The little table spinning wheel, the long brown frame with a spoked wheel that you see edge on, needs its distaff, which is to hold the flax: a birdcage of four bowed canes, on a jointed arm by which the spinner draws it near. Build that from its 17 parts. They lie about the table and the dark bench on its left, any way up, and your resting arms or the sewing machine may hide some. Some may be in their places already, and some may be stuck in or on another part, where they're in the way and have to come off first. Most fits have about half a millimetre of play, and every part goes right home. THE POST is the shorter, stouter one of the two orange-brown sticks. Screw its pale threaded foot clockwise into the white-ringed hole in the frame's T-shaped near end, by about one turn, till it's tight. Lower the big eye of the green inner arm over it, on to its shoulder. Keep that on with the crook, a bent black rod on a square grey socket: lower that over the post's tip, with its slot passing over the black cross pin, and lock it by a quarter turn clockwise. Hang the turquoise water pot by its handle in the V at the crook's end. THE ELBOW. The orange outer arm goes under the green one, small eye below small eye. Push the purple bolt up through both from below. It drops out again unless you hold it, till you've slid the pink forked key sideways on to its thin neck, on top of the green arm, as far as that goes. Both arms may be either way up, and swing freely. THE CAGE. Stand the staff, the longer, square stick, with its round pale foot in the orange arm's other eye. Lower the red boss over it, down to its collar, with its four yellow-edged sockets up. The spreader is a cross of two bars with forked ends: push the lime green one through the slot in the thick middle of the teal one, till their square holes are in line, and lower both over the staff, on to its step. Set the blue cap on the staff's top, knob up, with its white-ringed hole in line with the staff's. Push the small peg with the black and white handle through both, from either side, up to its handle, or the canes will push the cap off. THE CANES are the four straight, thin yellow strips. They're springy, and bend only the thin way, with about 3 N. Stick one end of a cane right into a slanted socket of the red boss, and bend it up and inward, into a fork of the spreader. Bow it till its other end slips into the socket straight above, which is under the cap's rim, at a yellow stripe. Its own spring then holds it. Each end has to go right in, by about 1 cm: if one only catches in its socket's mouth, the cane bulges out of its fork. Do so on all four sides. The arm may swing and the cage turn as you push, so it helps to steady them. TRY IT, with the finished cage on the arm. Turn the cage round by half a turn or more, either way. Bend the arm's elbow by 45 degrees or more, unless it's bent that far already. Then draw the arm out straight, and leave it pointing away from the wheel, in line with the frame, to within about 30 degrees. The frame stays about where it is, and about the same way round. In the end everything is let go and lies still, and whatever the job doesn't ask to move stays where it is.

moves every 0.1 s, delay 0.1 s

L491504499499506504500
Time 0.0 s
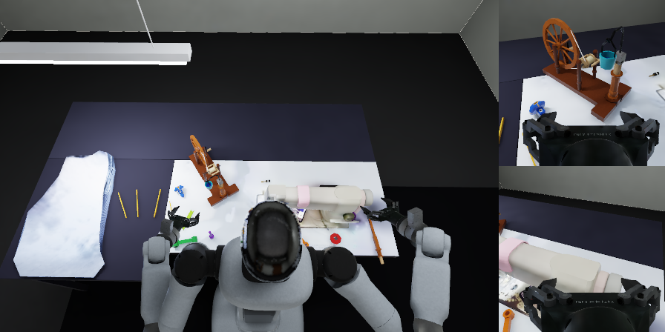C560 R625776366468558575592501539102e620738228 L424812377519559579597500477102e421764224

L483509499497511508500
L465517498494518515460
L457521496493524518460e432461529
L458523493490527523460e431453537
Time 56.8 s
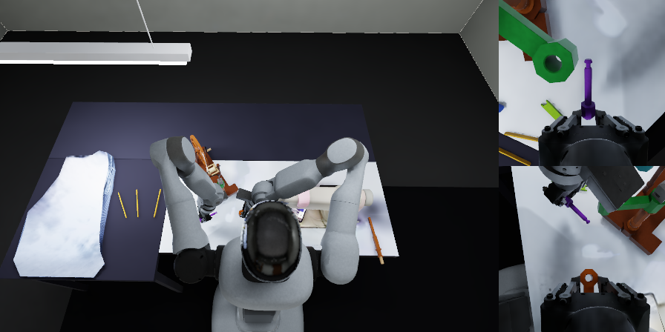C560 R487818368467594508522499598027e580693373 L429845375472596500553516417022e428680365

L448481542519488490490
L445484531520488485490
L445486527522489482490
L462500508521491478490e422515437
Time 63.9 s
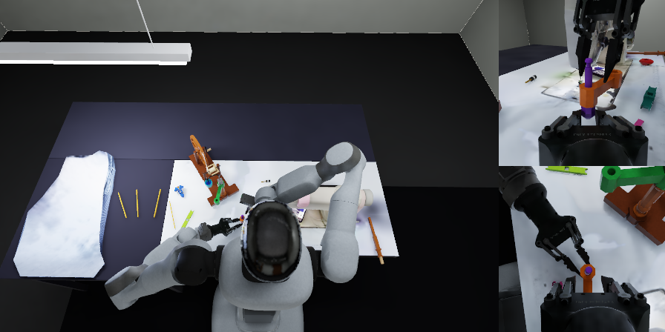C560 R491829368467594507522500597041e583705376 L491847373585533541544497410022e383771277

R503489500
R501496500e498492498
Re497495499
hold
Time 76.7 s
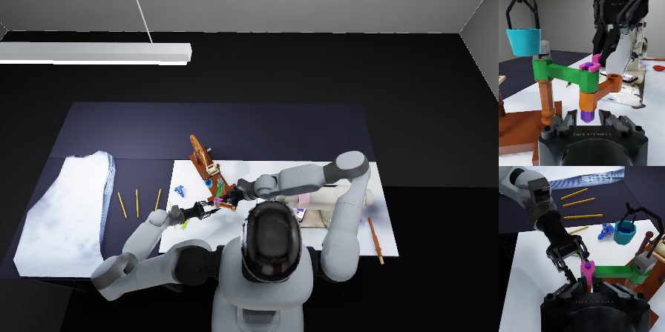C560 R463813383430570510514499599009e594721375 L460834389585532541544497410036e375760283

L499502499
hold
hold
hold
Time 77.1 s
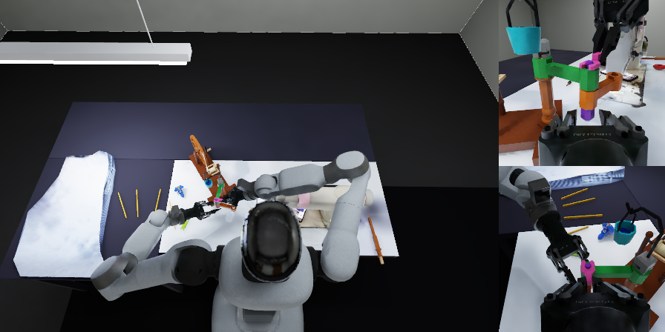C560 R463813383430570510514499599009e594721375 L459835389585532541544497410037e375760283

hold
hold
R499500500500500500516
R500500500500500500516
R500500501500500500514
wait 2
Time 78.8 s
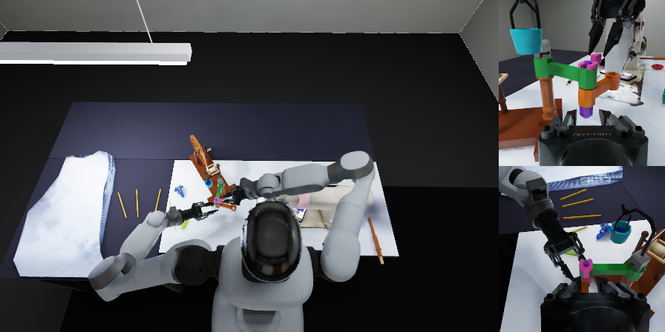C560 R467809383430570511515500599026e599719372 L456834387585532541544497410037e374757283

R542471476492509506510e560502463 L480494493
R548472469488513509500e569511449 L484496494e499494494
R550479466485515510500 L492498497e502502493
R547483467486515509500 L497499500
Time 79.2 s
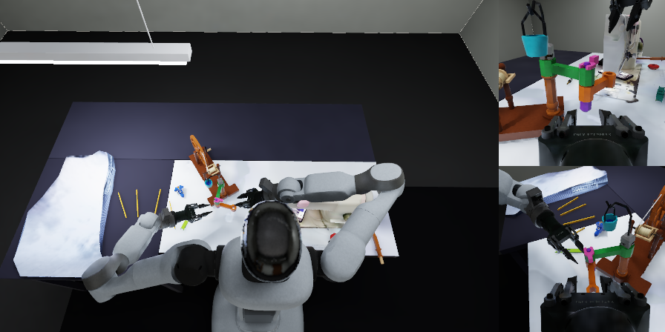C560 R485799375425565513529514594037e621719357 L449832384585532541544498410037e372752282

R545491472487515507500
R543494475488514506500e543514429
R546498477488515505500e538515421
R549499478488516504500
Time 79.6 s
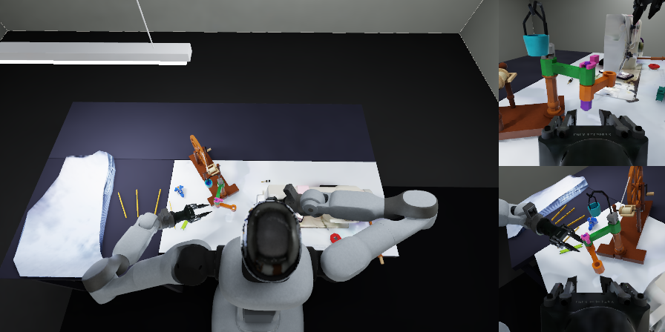C560 R506795365423561519548536580037e643723326 L449832384585532541544498410037e372753280

R552501478488516503500 Le503507495
R553503479488517502500 Le504508495
R556505481489517500500
R557506481489517499500
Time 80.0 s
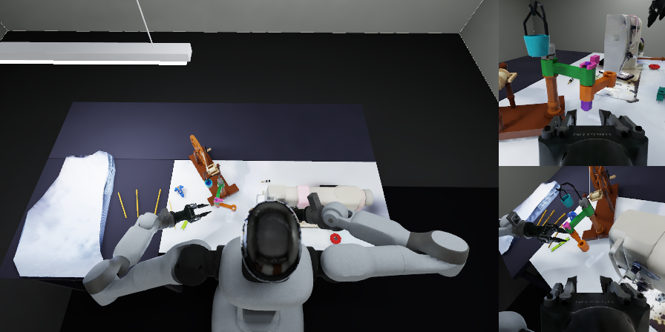C560 R526797359426563525562548562037e650724294 L449831384585532541544497410037e373754279

R560508482489518497500
R562509482489517495500e476475427
R562510483489516494500e477462447
R562514482489514492500
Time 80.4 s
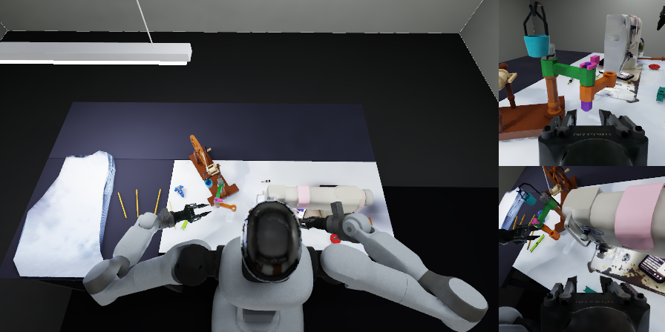C560 R550800352436571531576552538037e644720260 L449831385585532541544498410037e373754279

R564516482490513491500
R565516483490512490500e482460482 Le503506496
R567517484490511489500e487455497 Le503507496
R568518483489510488500
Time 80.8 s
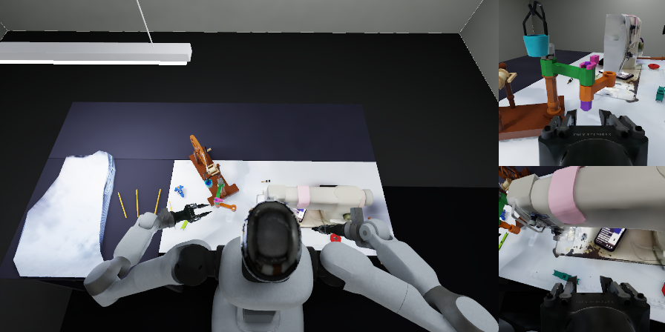C560 R574806346452582530588545517037e636706249 L449831384585532541544497410037e374755279

R568519484490508487500
R568520485490507486500
R568521486490505486500e503471526
R567521487490503486500e507475532
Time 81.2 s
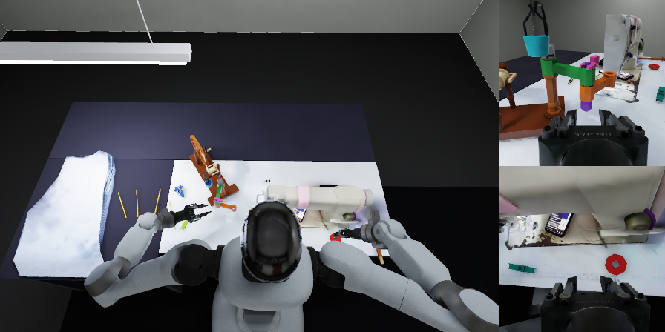C560 R604814340473594522596527500037e635693254 L449831385585532541544498410037e374755278

R567524490490501486500
R566525492490499486500
R564528496491497487500e516498543
R562531499491496487500
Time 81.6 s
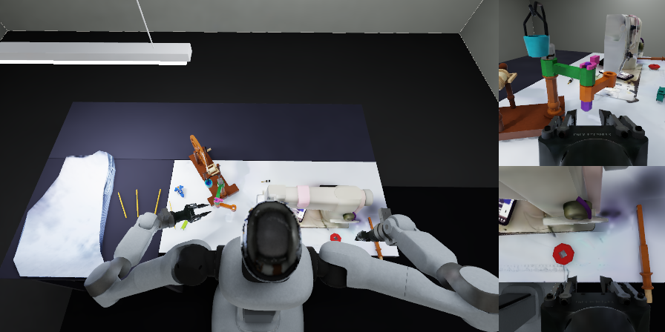C560 R627822338490599511599510499037e638689266 L449831385585532541544498410037e374756278

R554531502492496489500
R546529504493496491500e515513542 Le503505497
R537525503494496493500e511510537 Le503505497
R531521503495496494500
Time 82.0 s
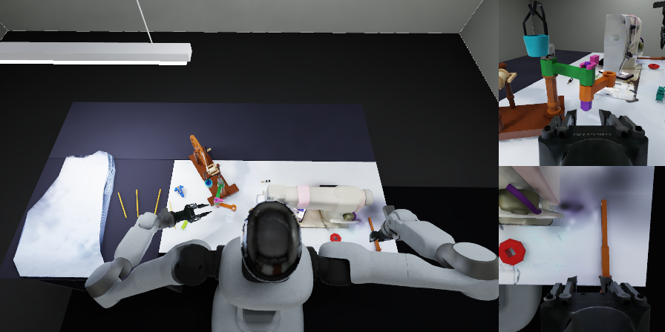C560 R648834340506600500600494505037e644692282 L449831384585532541544497410037e374756277

R521515502496498496500
R514511502497499498500e503505518
R508506500
R502503499
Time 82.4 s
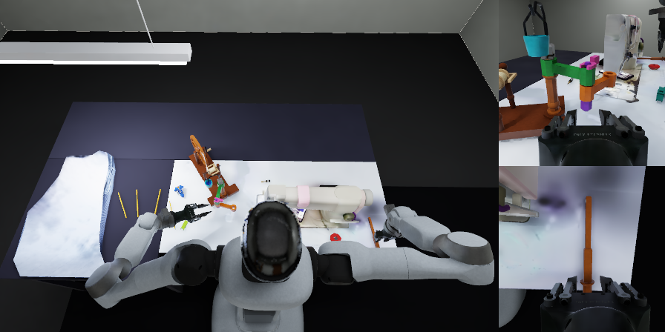C560 R654839341510599497599491508037e646695289 L449831384585532541544498410037e375757277

hold
hold
hold
R500507503
R500514505
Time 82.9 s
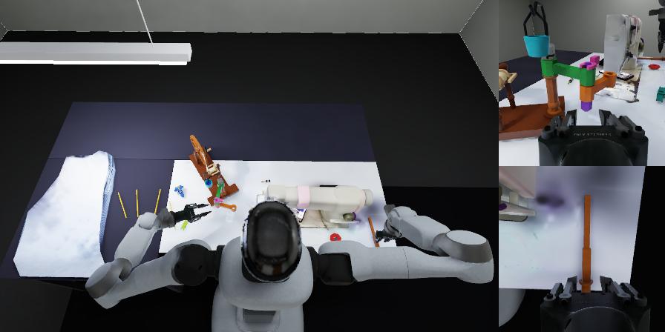C560 R655839341510599496599491508037e646696290 L449831385585532541544498410037e375757277

R501520504500501500500
R501522504e505516513
R502522502e504513515
R503521499
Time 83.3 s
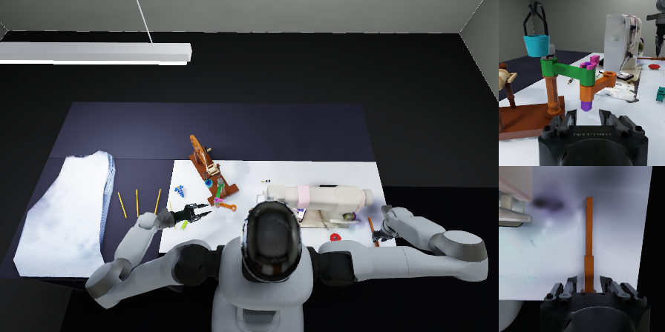C560 R655848344509600497599491507037e648703292 L449831384585532541544498410037e375757277

R503516497
R502511499
R502505500500501500463e500500507
R501502499500501500463e499496508
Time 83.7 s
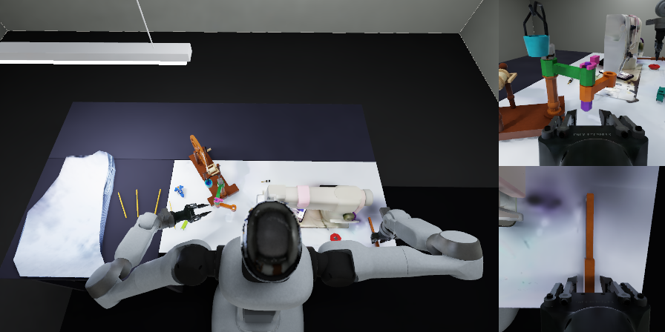C560 R655852343509600497599491507032e649707294 L449831384585532541544498410037e375757277

R502500499499500499474
R500500499499500499485
R500500500500500500485
R499500499500500500485
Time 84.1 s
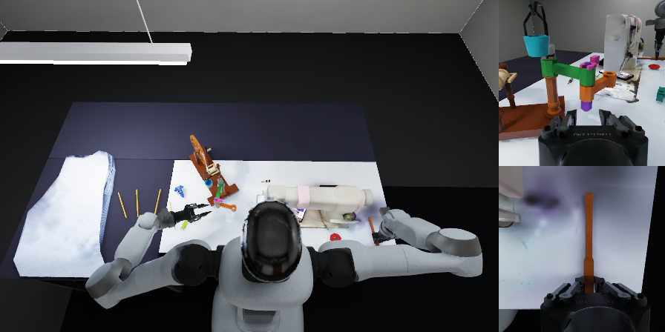C560 R656852343510599496599490506016e649706295 L449831384585532541544498410037e375757277

hold
hold
hold
hold
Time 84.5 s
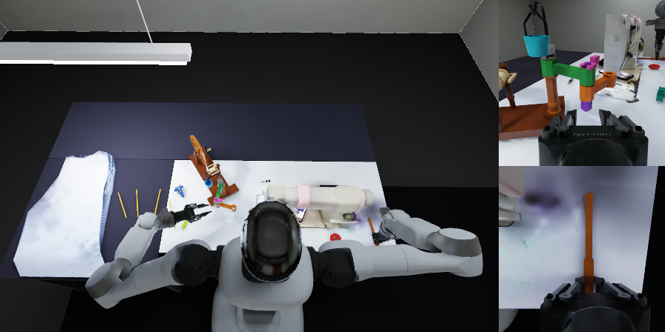C560 R656852343510599496599490506016e649705296 L449831384585532541544498410037e375757277

hold
R498490500501500501490
R496480499503499502490
R492467499507498502490e482445520
R487461496509498503490e475438519
R478461490512496506490
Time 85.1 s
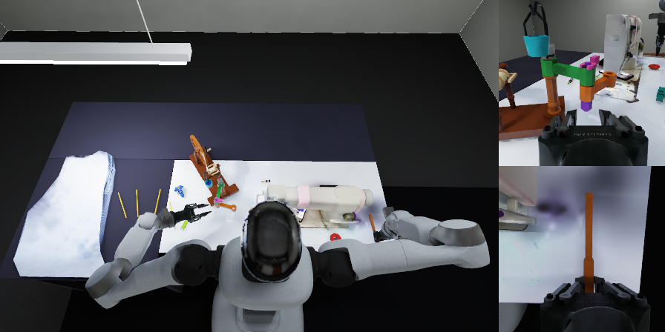C560 R653843344507600504600493507016e644692299 L449831384585532541544498410037e375757277

R470464488517496508490
R465467485518497508490
R463469485516497508490
R459470485515497509490
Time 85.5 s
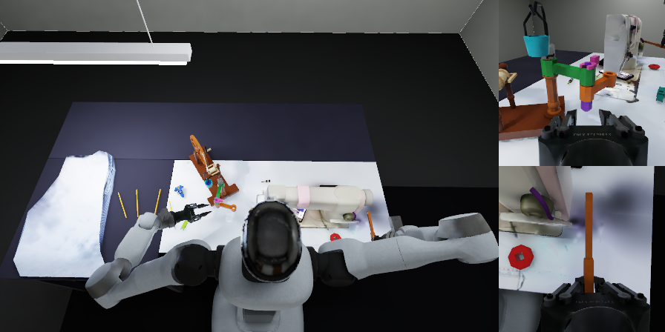C560 R642829340495596528599502512016e634673297 L449831384585532541544498410037e375757277

R457469485515497508490
R450468486516495509490
R443467487517494509490
R439470492518493509490
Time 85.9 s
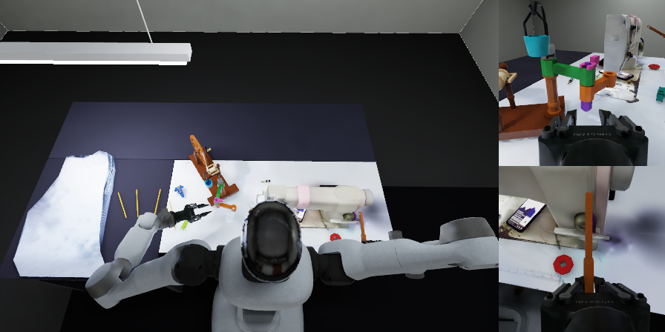C560 R624816334481585548597510521016e629665291 L449831384585532541544498410037e375757277

R436472497518492510490
R435476506517490510490e506510474
R435480511517490509490e510517469
R434481519518490508490
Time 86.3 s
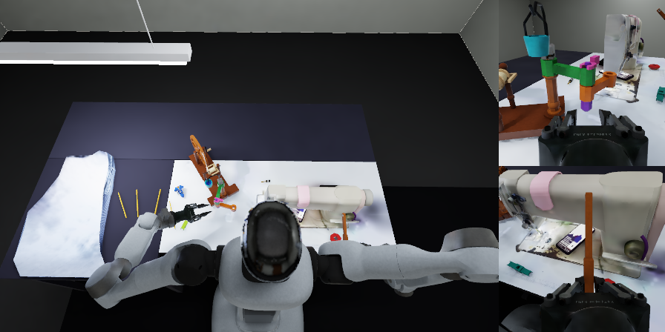C560 R599806333463568563591515538016e629667285 L449831384585532541544498410037e375757277

R433483521517489508490
R433483523516489509490
R434483523516489509490e524547482
R433483523516489509490e526554488
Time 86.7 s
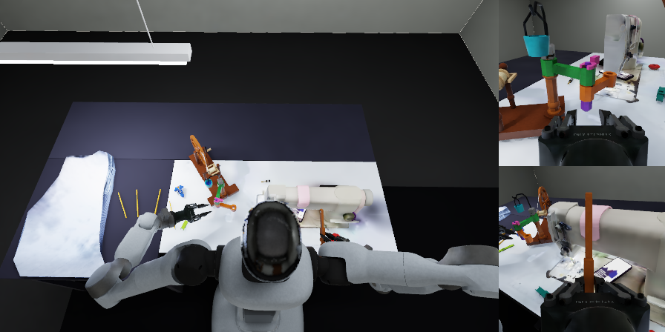C560 R570800341443545569581514557016e639683279 L449831384585532541544498410037e375757277

R434483524517490509490
R433483523516490509490
R433484522514489509490
R433483522512489509490
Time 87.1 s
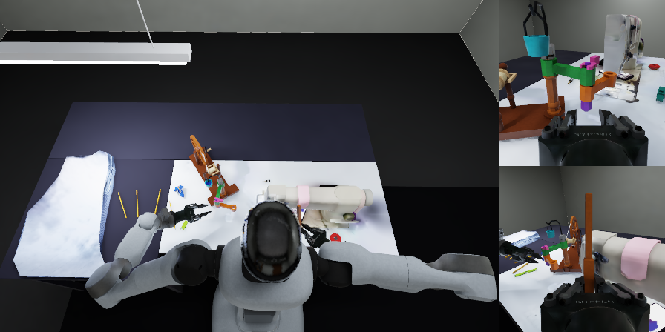C560 R547795348431525568572509569016e647704280 L449831384585532541544498410037e375757277

R434482522512490508490
R435482522510491508490
R435482523508491508490
R439486524507492507490
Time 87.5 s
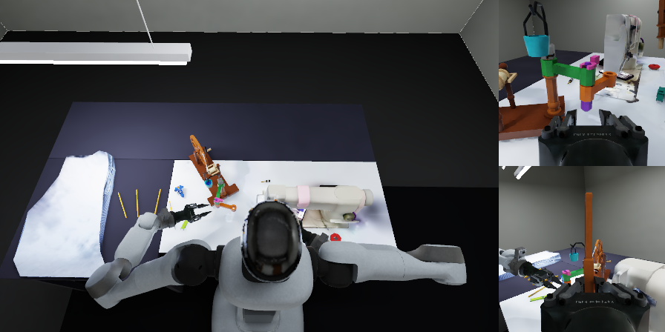C560 R521790356421508560561507579016e650731294 L449831384585532541544498410037e375757277

R443489524506493506490e483567533
R447496525505494505490e477565529
R450501526505495504490
R454510526505495502490
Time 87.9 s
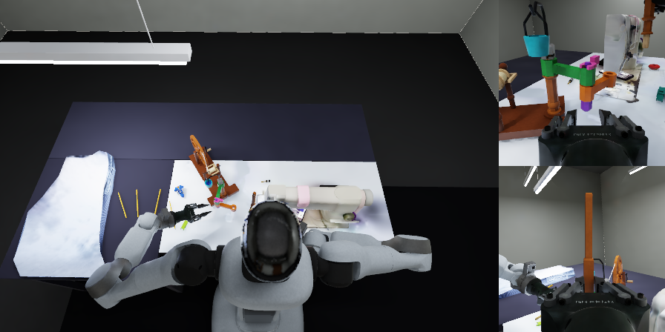C560 R498787365415498553552505585016e643756308 L449831384585532541544498410037e375757277

R457514527505496500490
R467517524504497499490
R474517520503497498490e477527514
R482515516502498498490e483520507
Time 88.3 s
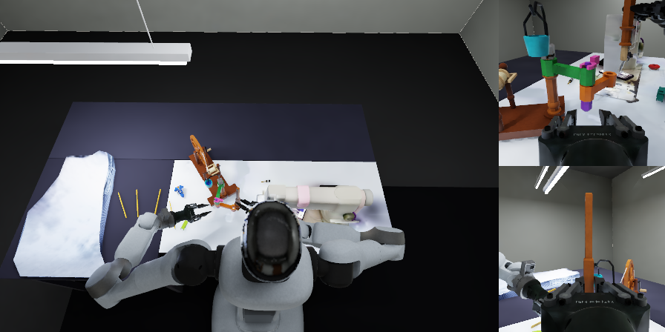C560 R483792374412495547547500588016e632771319 L449831384585532541544498410037e375757277

R488510512502499499490
R494506505
R498503503
hold
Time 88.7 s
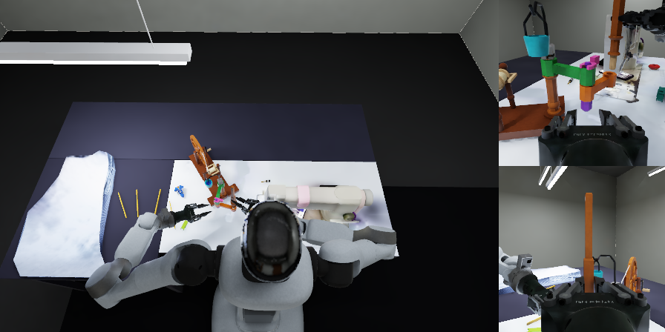C560 R478796377411495546546498589016e627776321 L449831384585532541544498410037e375757277

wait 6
R499500500
R498501501
R498503501
R499504501
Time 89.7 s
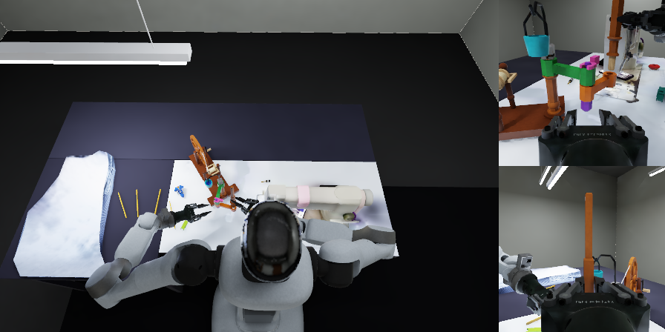C560 R478796378411495546546497589016e627777321 L449831384585532541544498410037e375757277

R500505500
R500507499
R499508498
R499508499
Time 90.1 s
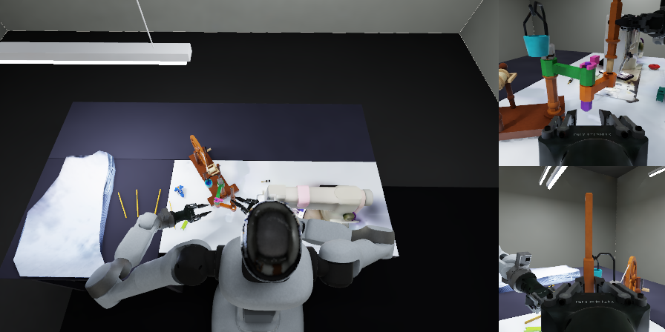C560 R478798378411495546546497589016e626777322 L449831384585532541544498410037e375757277

R500505499
R500503499
R500502498
R500502498
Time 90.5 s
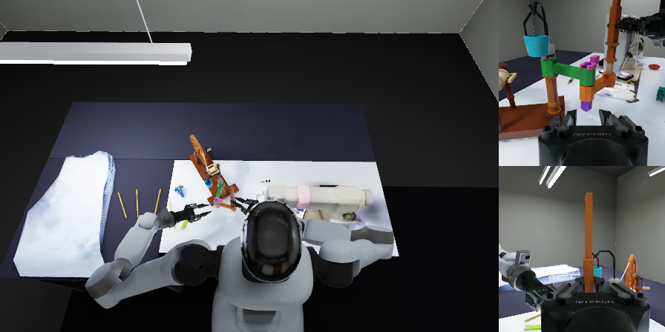C560 R478799378411495546546497589016e626778322 L449831384585532541544498410037e375757277

R500502498
R500502498
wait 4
R500506500
R500511501
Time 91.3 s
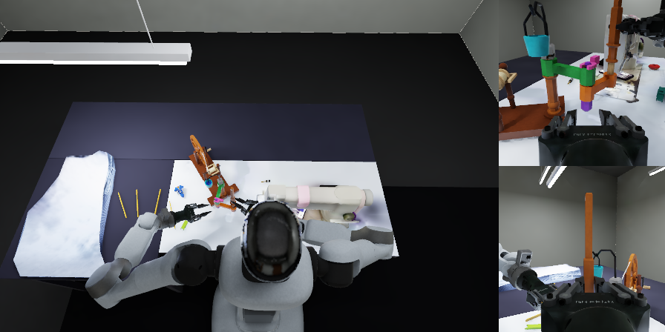C560 R478800378411495546546497589016e626778321 L449831384585532541544498410037e375757277

R499515501
R499514500
R499511500
R499508500
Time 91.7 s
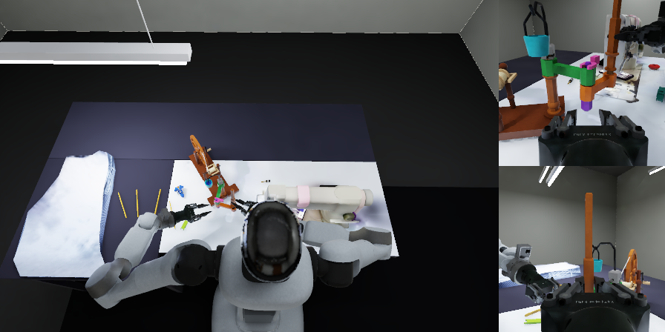C560 R478805378411495546546497589016e625779321 L449831384585532541544498410037e375757277

R499504500
hold
hold
hold
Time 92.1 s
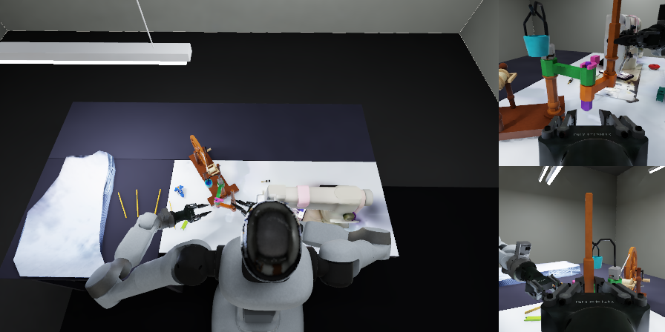C560 R478806378411495546546497589016e624780321 L449831384585532541544498410037e375757277

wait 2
R500500500501500500516
R500500500501500500516
R500500500500500500514
R500500500500500500505
hold
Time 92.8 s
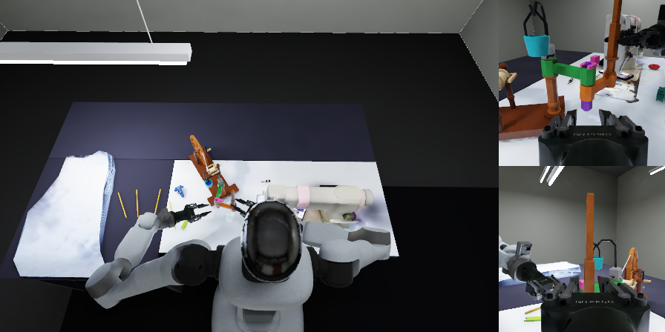C560 R477806378411495546546497589030e624780321 L449831384585532541544498410037e375757277

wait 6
R509500496
R517499491501501499500
R526498485502501498540
R529496481503501498540
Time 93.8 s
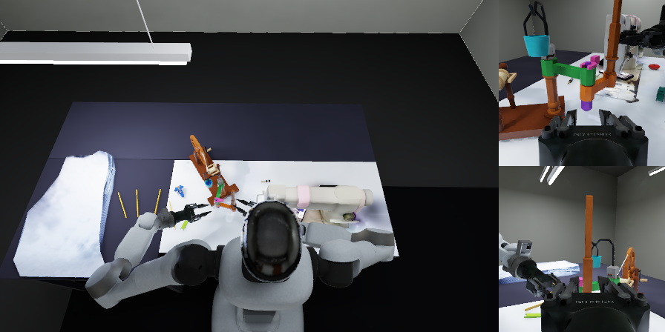C560 R482806376411495546546495589035e628777318 L449831384585532541544498410037e375757277

R531491482507502495536
R529485481511503493516e522477472
R528479482514503491506e522475470
R528477482515504490500
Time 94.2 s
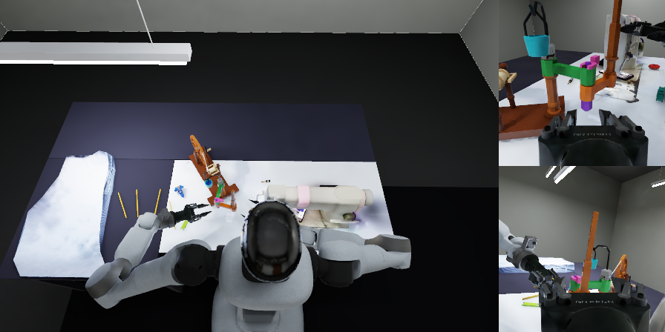C560 R495801368412496548548476585075e638766308 L449831384585532541544498410037e375757277

R530474482517505489500
R530473480518505488500
R531474480518505487500
R531474480518504487500
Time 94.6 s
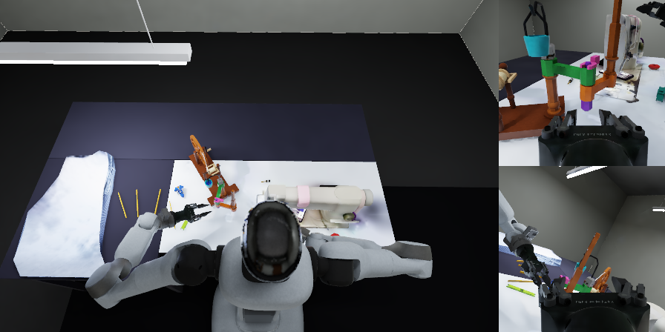C560 R506792362415497553547450573075e645753300 L449831384585532541544498410037e375757277

R538479479520505482500
R546484479521506477500
R554490477522507471500
R560494477524508467500
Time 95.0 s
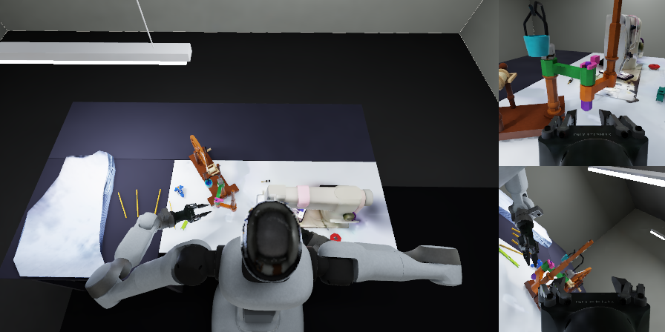C560 R526784353420504560528414543075e649724291 L449831384585532541544498410037e375757277

R563497477524508465500
R564499477523508465500e484424510
R563499477523508466500e483441517
R559500475522507466500
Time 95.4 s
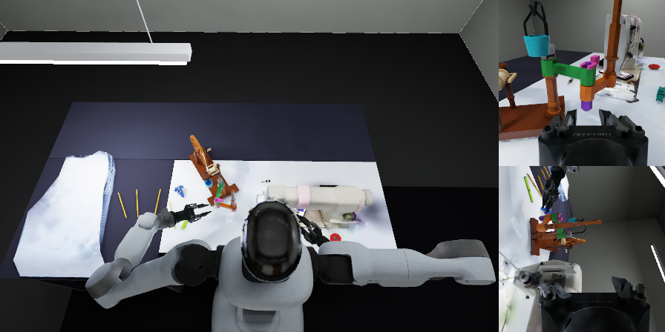C560 R551781345433514573485401505075e645695286 L449831384585532541544498410037e375757277

R554503479519507470500
R547503482516506474500
R541506489514505478500
R541511494514505480500e474504412
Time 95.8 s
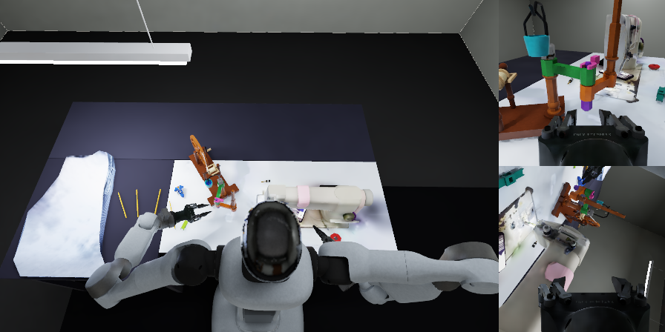C560 R567782338443517580454413485075e641687278 L449831384585532541544498410037e375757277

R540528498513502479500e480528424
R540543500512500478500
R540553502511499478500
R538558502510498478500e488562454
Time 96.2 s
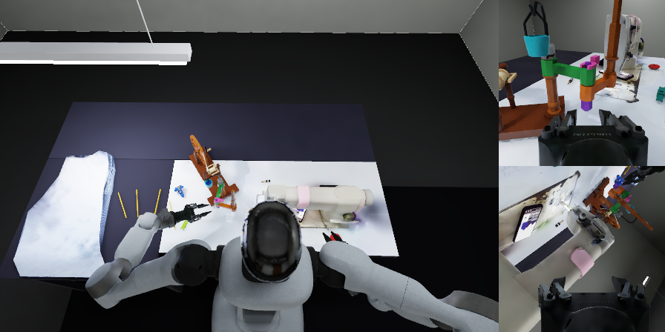C560 R581795336448518583431434471075e634697251 L449831384585532541544498410037e375757277

R538559504510498478500e483566457
R540559504510499478500
R539558504510499479500
R537558503509499479500e468573472
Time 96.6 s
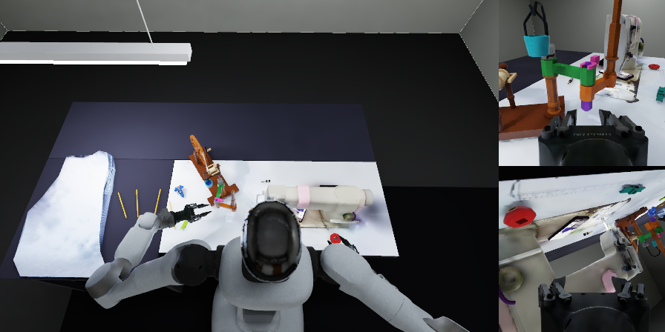C560 R594818337449522583417463459075e629722236 L449831384585532541544498410037e375757277

R535552503508499481500e462571475
R532546504508500484500
R527537504507500487500
R522531503505500489500e463553495
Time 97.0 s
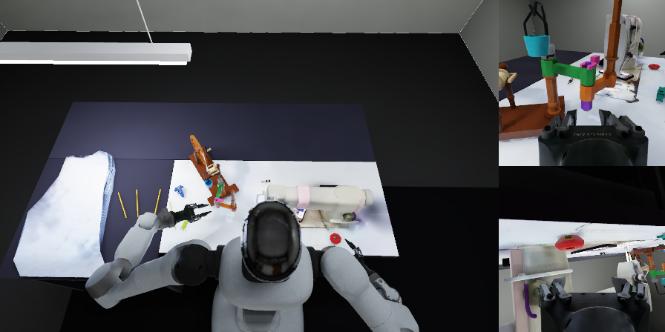C560 R606840337452525584413492452075e615749228 L449831384585532541544498410037e375757277

R518521503504501492500
R515513504503502495500
R507506502502500497500e486517500
R504501502e490510499
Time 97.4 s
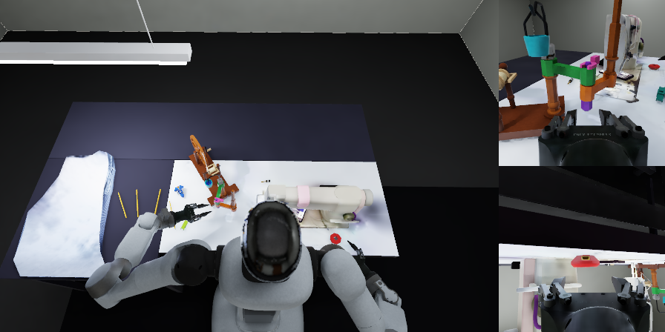C560 R610846337453525585413501452075e607761227 L449831384585532541544498410037e375757277

R503500501
hold
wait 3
R497507507500501500500
R494514514
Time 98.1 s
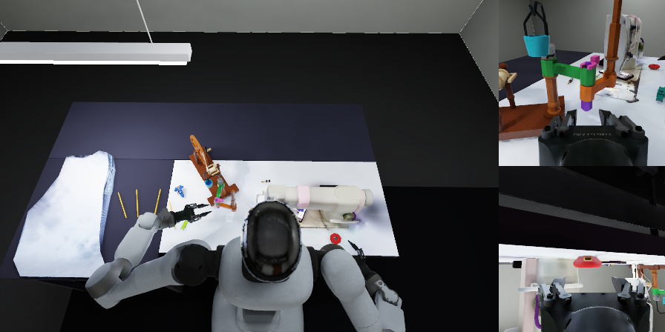C560 R611847338454525585412502452075e604764228 L449831384585532541544498410037e375757277

R490514520500502501500e479528507
R489512523e475530507
R492505521
R495500517
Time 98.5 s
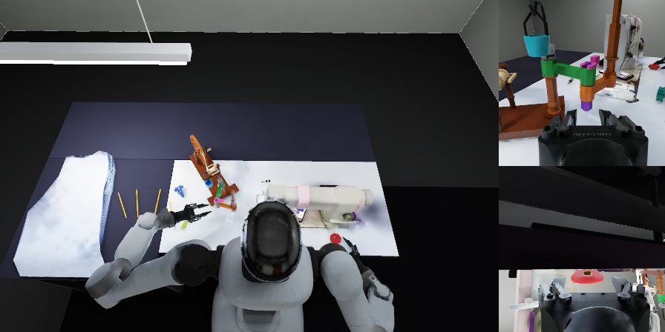C560 R607852345455526586412501453075e599772230 L449831384585532541544498410037e375757277

R497500508500500500460
R497499503500500500460e492506501
R499499501500500500460e492505500
R500498502501500500460
